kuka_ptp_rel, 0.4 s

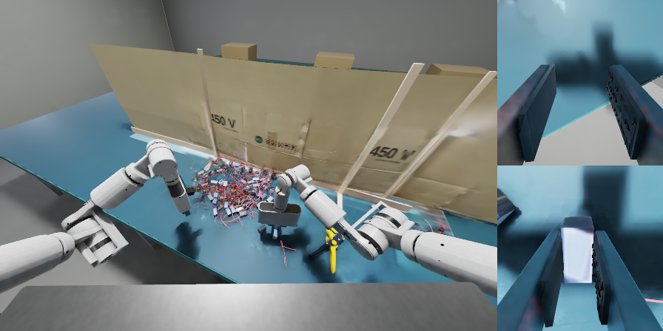R joints -48 99 56 -55 18 98 39, 413 -122 25, -8 0 -100, -11 -99 1, 16. L joints -132 -87 141 -93 -36 114 -1, 452 260 157, 1 0 -100, -85 -53 -1, 33. Torso joints 255. Base. Camera 57 2 768, 73 -1 -68, -1 -100 0

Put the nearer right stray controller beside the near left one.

R: PTP_REL {A1 -0.25, A2 0.12, A3 0.06, A4 0.76, A5 -0.27, A6 -1.19, A7 -0.24}
R: GRIP(33.9)
L: GRIP(33.5)
